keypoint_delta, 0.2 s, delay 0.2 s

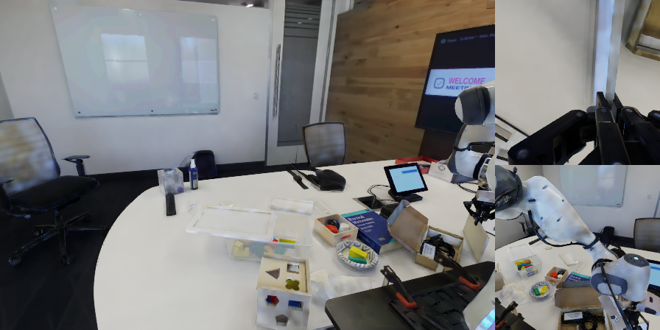R 977 559 860, 7 100 3, -86 5 50, 6. Camera 670, 1 35 94, 100 -2 0

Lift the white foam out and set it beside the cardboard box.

R508503493492500505502499499
